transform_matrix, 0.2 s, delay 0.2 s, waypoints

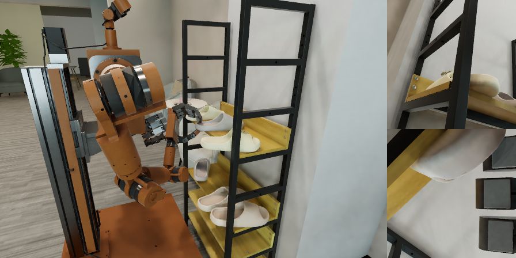R 383 57 861, 90 -40 -17, -9 22 -97, 35, tips -134 -54 130, -137 -97 128, -111 -123 127, -88 -147 114. L 274 352 757, 99 5 16, -13 -35 93, 90, tips -133 48 137, -182 150 125, -158 180 123, -129 202 112. Camera -31 -916 1230, 35 87 -34, 93 -37 0
right matrix: -0.425 -0.089 0.901 0.383 -0.890 0.222 -0.398 0.057 -0.165 -0.971 -0.174 0.861; gripper: 0.035; thumb: -0.134 -0.054 0.130; index: -0.137 -0.097 0.128; middle: -0.111 -0.123 0.127; ring: -0.088 -0.147 0.114
left matrix: -0.102 -0.128 0.987 0.274 0.936 -0.350 0.051 0.352 0.338 0.928 0.155 0.757; gripper: 0.090; thumb: -0.133 0.048 0.137; index: -0.182 0.150 0.125; middle: -0.158 0.180 0.123; ring: -0.129 0.202 0.112

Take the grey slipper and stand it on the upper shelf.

right matrix: -0.434 -0.092 0.896 0.383 -0.886 0.223 -0.406 0.057 -0.163 -0.970 -0.178 0.861; gripper: 0.000; thumb: -0.142 -0.062 0.119; index: -0.140 -0.097 0.118; middle: -0.071 -0.078 0.079; ring: -0.051 -0.102 0.066
left matrix: -0.102 -0.131 0.986 0.274 0.935 -0.350 0.050 0.350 0.339 0.927 0.159 0.757; gripper: 0.089; index: -0.181 0.149 0.125; middle: -0.159 0.180 0.123; ring: -0.129 0.203 0.112
